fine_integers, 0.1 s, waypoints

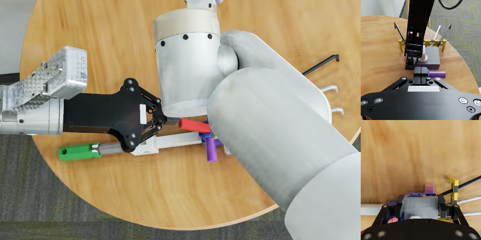R 531 -62 53, 19 4 -98, 16 -99 -1, 47. L 497 11 106, 13 -82 -56, -99 -16 0, 0. Camera 309 -208 715, 28 31 -91, 10 -95 -29
53096,-6211,5255,-30947,-2472,-2992,4684,49743,1110,10594,17850,-15179,9412,0

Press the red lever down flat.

53095,-6117,5284,-31079,-2462,-3038,168,49640,-53,10693,17769,-15204,9367,0
